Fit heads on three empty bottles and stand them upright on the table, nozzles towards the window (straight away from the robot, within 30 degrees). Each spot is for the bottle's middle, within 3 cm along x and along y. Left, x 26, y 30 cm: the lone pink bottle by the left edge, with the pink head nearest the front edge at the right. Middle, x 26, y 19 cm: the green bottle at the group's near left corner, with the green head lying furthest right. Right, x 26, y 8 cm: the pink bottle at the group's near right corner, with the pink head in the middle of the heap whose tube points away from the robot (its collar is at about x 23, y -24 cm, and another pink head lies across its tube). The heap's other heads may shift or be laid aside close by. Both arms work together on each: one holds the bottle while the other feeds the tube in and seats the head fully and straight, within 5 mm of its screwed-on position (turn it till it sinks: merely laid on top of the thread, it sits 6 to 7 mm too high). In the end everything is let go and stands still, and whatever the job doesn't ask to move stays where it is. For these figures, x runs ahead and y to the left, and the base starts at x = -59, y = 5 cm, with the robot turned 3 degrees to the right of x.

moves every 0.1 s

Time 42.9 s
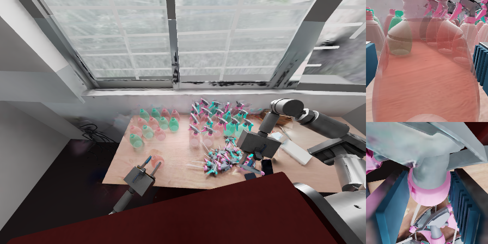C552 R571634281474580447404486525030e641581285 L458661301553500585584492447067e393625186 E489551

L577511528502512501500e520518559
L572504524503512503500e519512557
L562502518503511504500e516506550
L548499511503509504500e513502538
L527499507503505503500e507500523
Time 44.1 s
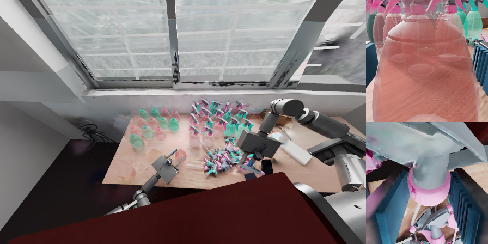C552 R571634281474580447404486525030e641581285 L492664311569500572572500431067e402630214 E489551

L500503501
L500504501
L500504500
L500503500
L500503500e507501496
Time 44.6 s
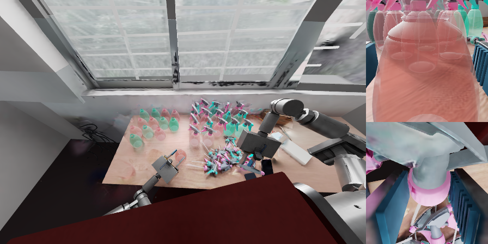C552 R571634281474580447404486525030e641581285 L492665311569500573573501431067e403630215 E489551

L500504500e508501496
L500503500
L500504499
L500505500
L500500500
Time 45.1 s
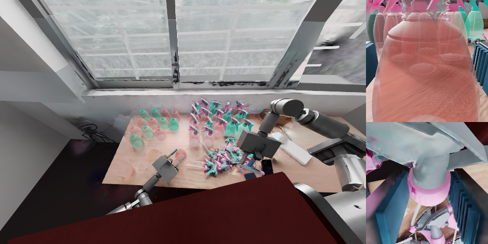C552 R571634281474580447404486525030e641581285 L492666312569499572572501431067e405630215 E489551

L500500500
L500502500
hold
hold
hold
R498501501e499502500
